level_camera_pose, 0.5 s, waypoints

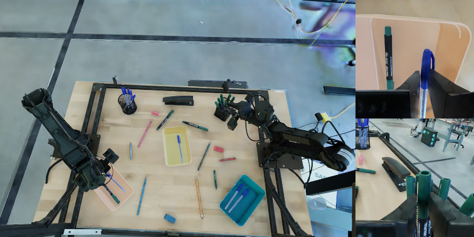R 250 898 489, -74 27 62, 59 -18 78, 10. L -305 950 169, 19 98 -7, 64 -7 76, 7. Camera 1039, 1 91 42, 100 -1 0
R562725372426527562559482578010 L424738292519598493564493576007

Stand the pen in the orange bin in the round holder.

R562728372427528562559481578000 L424735292518598491494510599000
